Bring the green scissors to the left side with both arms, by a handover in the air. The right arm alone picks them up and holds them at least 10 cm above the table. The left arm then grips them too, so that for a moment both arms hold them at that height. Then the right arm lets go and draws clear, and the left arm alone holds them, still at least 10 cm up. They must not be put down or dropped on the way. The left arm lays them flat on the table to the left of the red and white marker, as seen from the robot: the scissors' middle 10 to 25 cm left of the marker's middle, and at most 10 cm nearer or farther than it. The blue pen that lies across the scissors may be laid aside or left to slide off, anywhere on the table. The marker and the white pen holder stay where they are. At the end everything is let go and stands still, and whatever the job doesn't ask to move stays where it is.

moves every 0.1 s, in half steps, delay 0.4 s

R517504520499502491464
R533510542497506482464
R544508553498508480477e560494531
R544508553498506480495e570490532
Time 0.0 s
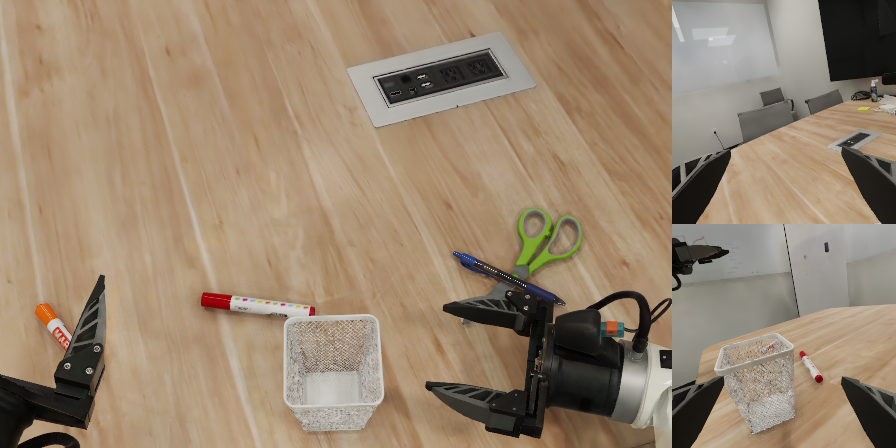C556 R525675330403507523524519595089e578658239 L446628324518503598596521482091e449646186

R542514546496504478500
R539512550496506478500
R540510552498506479500
R542508553498506480500e548482540
R542508553496508480500e550478541
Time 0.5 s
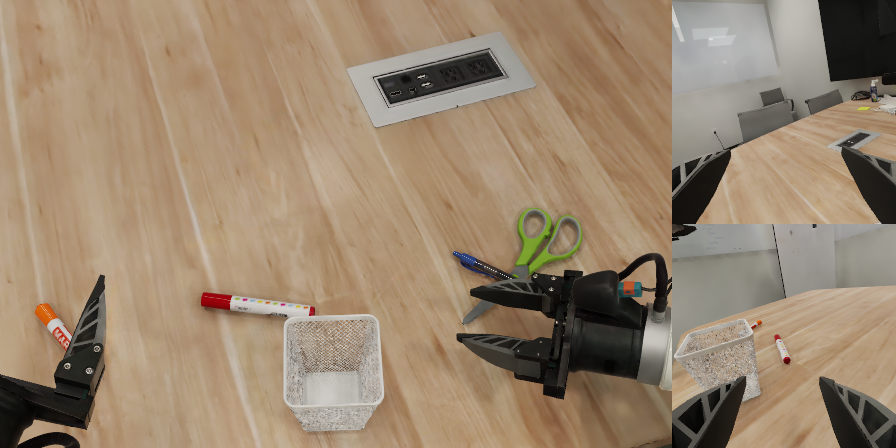C556 R535678340407523527531518593054e588656246 L446628324518503598596521482091e449646186

R543512551496506478500
R540510552498506479500
R542510553498506480500
R540508552496506480500
R542508553496506478500
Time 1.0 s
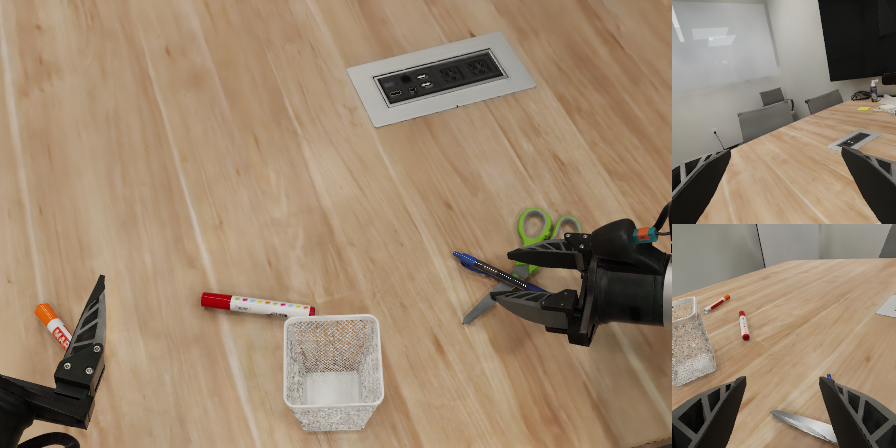C556 R546681354415541532541514590054e598653255 L446628324518503598596521482091e449646186

R542508553498506479500
R542510553496508480500
R524504532497504489500e516480528
R521502527499502489500e515480526
R527510529498504487500
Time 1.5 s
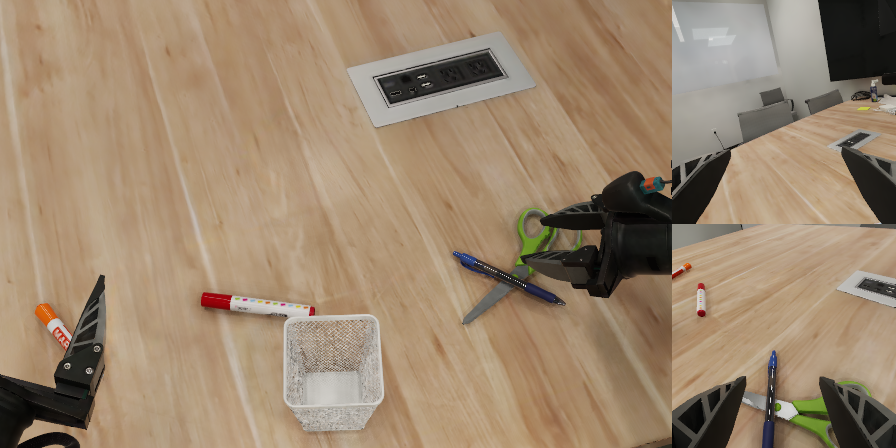C556 R557685367427558535548508587054e602648267 L446628324518503598596521482091e449646186

R525504533500504487500
R513500519498502493500
R512500516497502495500
R514504517500502494500
R514502517500502494500
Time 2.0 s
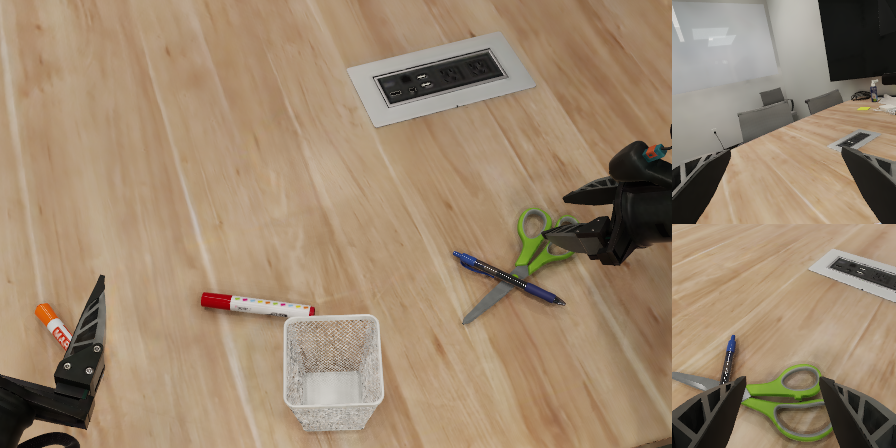C556 R565687376436568537553504585054e605643275 L446628324518503598596521482091e449646186

R510502514500502494500
R509500511
R508502509499502498500
R510502509499502496500
R507500511
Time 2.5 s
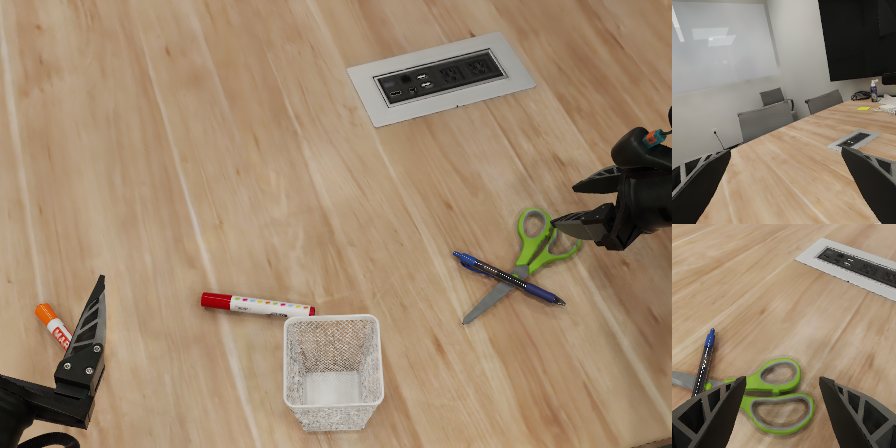C556 R568687380441572537554502584054e605641279 L446628324518503598596521482091e449646186

R508500509499500496500
R506500506
hold
hold
hold
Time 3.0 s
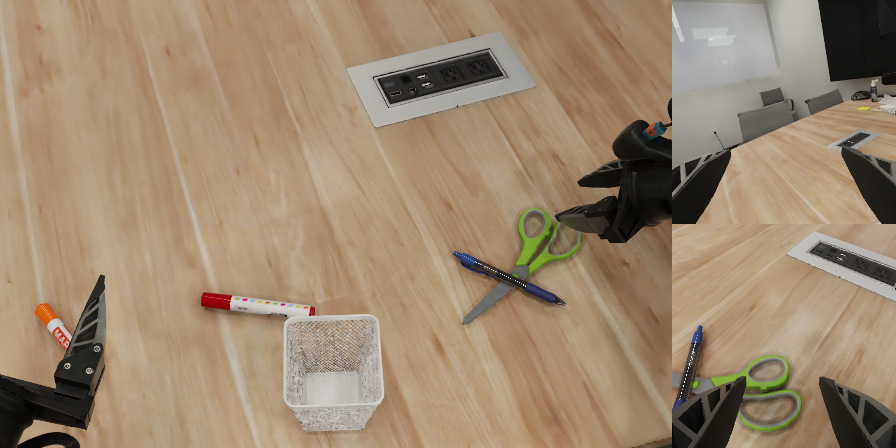C556 R570688382443573537556501583054e605640281 L446628324518503598596521482091e449646186

hold
R492512506500498500464
R483526514500496500464
R476534516499494502479
R476532516
R484522512500498500500
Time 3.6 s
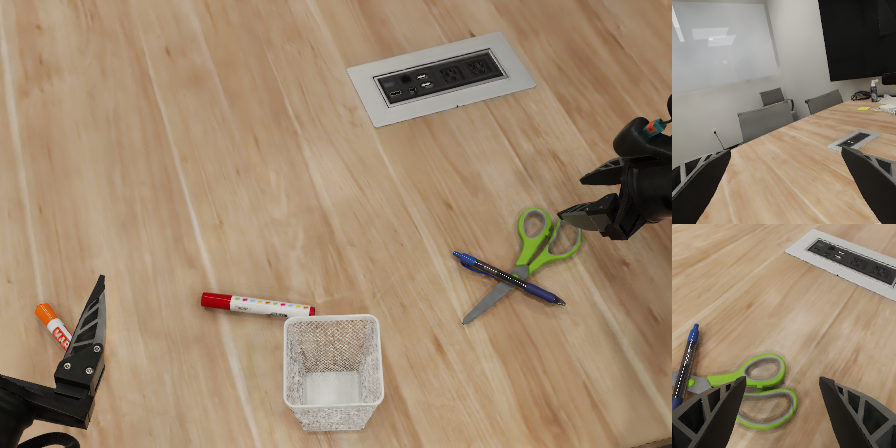C556 R571688383444574537555500583047e604639282 L446628324518503598596521482091e449646186

R488518507
R489518507
R488518505
R490514505
R493510504
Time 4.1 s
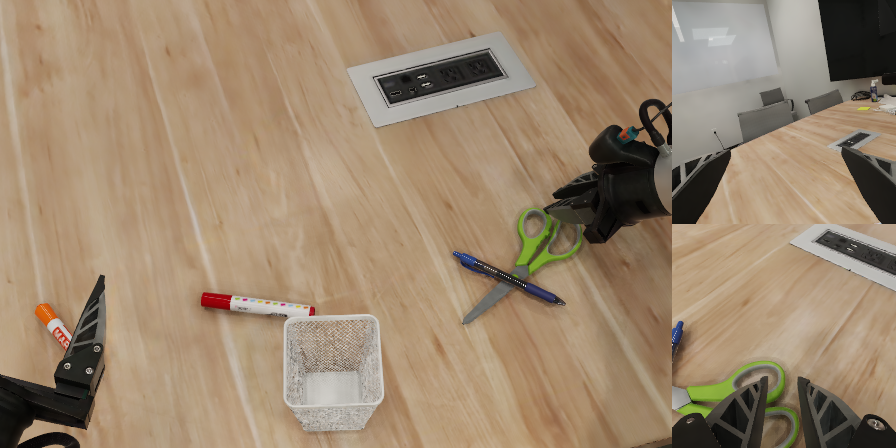C556 R567695386443574535552500585019e600638286 L446628324518503598596521482091e449646186

R491510501
R491510501
R493510502
R493508504
R495506503500500500481
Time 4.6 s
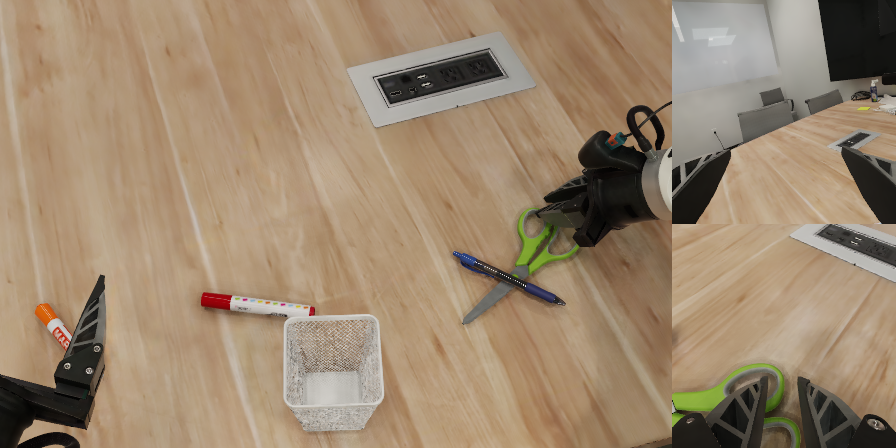C556 R565699388443574535552500585019e598638288 L446628324518503598596521482091e449646186

R496502501500500500481
R498500501500500500491
R498502499500500500492
R498502499500500500492
hold
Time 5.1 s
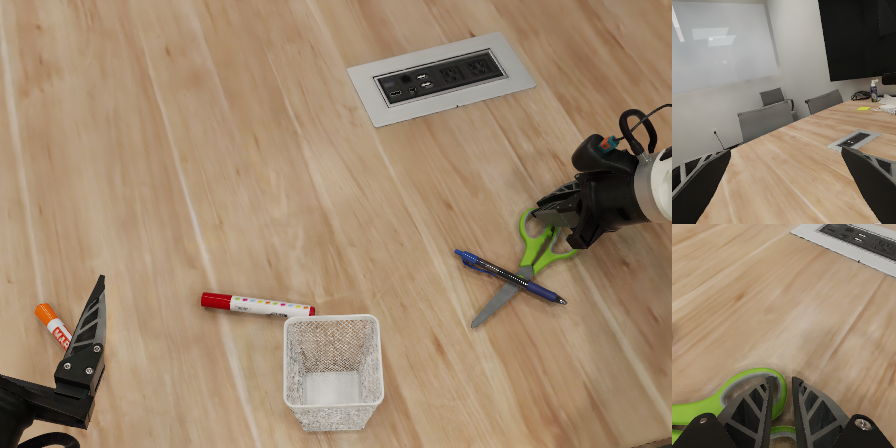C556 R564701388443574535552500585010e596638289 L446628324518503598596521482091e449646186

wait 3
R500486500510500514492 L518512516493506502460
R501470498521500525492 L534522531486510504460
R507464498525500529492 L545524539484514505469
R506462500525500529492 L547526539482514503488
R504460501525502529492 L546526541482514503500
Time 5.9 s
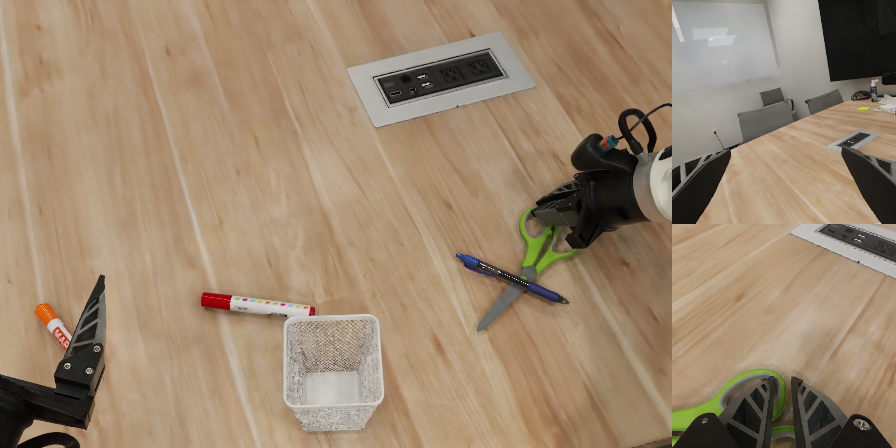C556 R563700389442573536552499585009e597638288 L446628325519504598596521481084e449646187

R502460501523502528492 L546526541484514505500
R485458514514502517492 L544526541484514505500
R470454529504502507492 L544528541482514505500
R457444539 L544526541482514505500
R457444539502498499492 L546526541484514505500
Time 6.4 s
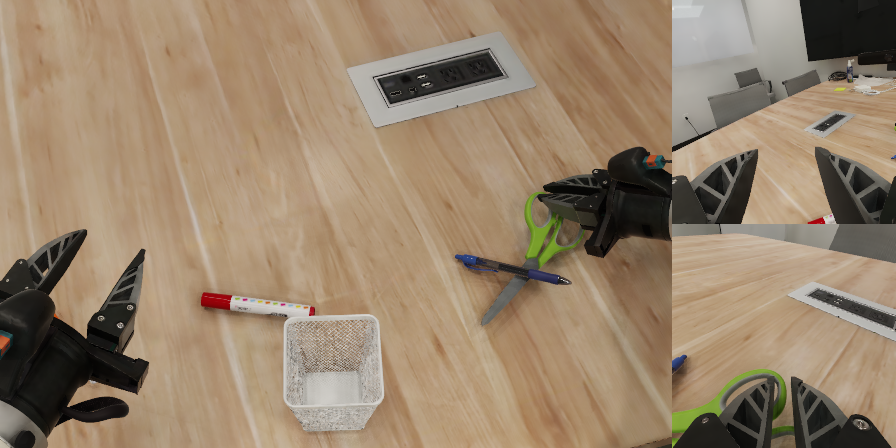C556 R563691388426546549552493585009e598643282 L457635334529520593592520467046e441646199

R449452530497498495492 L544526541484514505500
R442456524494500492492 L546528541482514503500
R435464516493500489492 L544526541482512503500
R432468511491500487492 L546526541482512505500
R431470506490500486492 L546526541484514505500
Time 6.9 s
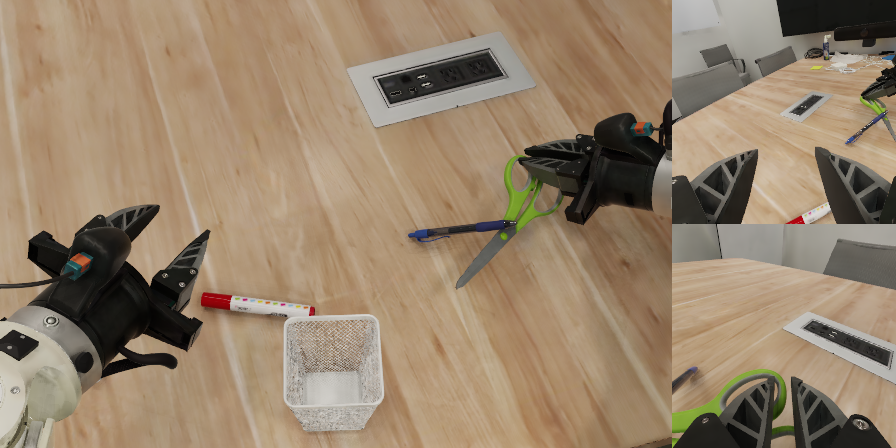C556 R555681395425542551553494584009e595642285 L469643344539536584586517452046e436645216

R431470506490500486492 L546526541484514504500
R431470508490500486492 L544528541482514503500
R431470508490498486492 L544526541482514505500
R435470507490498486492 L538524539484512505500
R446476504491500489492 L534520531486510504500
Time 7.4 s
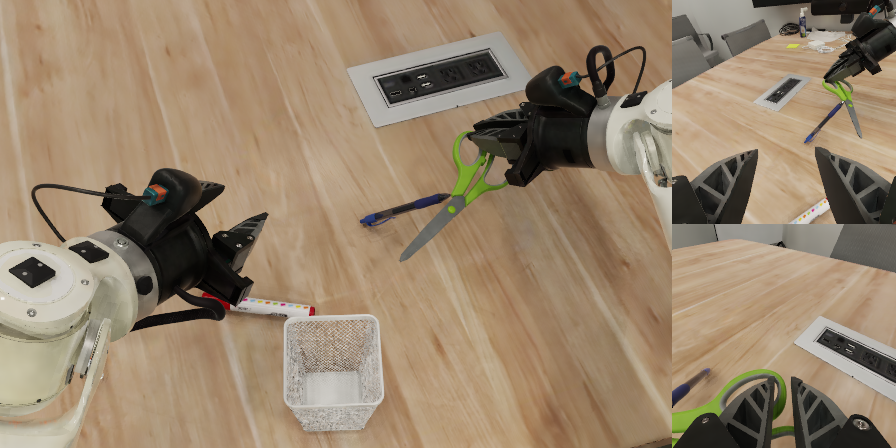C556 R539674398431555547554497584009e589640290 L481650355547550572579512440046e436642235

R457480504494500492492 L528518525489508503500
R478488504 L516510515493504502500
R482490505497500495492 L513508512496502501500e500482521
R482492503495500494492 L513510512494504500500e499480523
R476486503497498497492 L510510514495504503500
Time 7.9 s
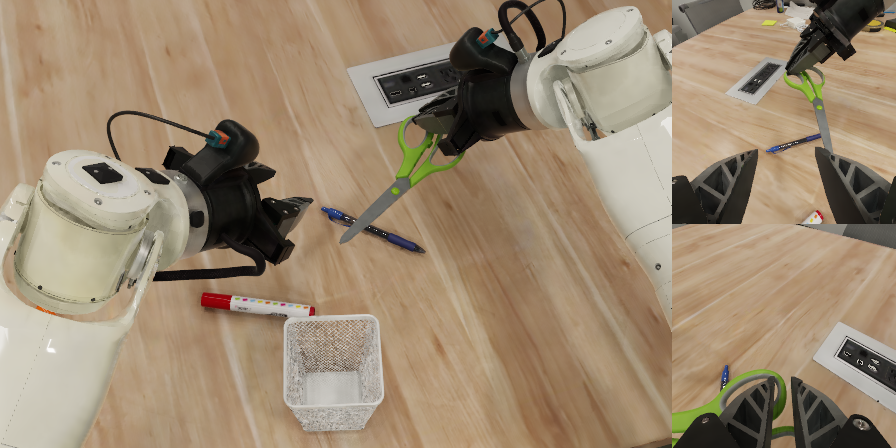C556 R523669399439568540554499584009e581635298 L491656363553561559572505430046e439636251

R484490504497500497492 L511506512497504503500
R487492502 L512504508498504501500
R487492500499500498492 L508502509498502501500
R489494501 L508504507498502501500
R489492503497500497492 L508504507496502501500
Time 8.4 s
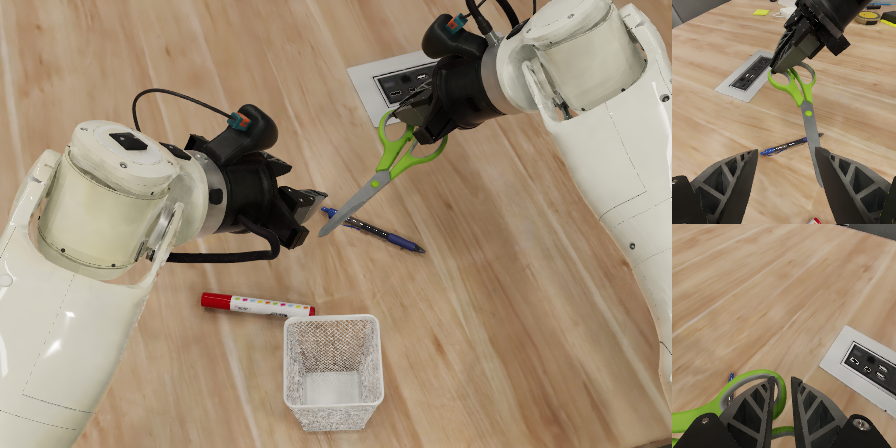C556 R518667399442572538554499584009e577632301 L494659367554565554569502428046e440632257

R491494503 L508504507
R491492501 L505502506
hold
Le495492503
Le495492503
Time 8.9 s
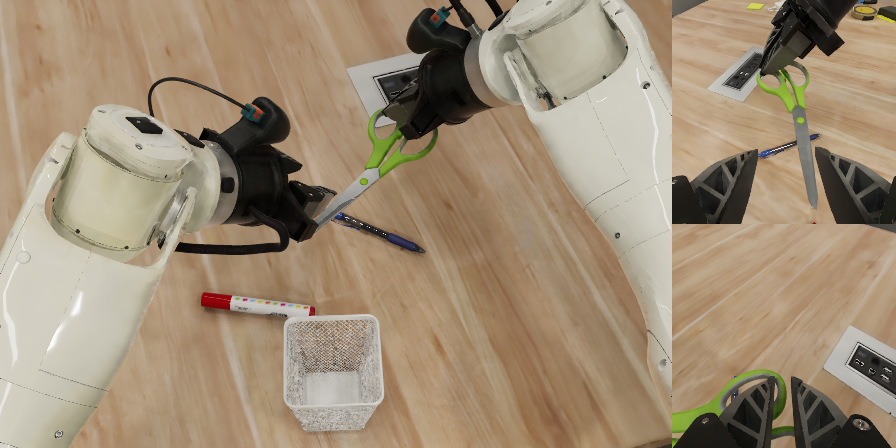C556 R516667399444574536554500584009e575630302 L496660368554567551568500427046e442630261

hold
hold
hold
hold
hold
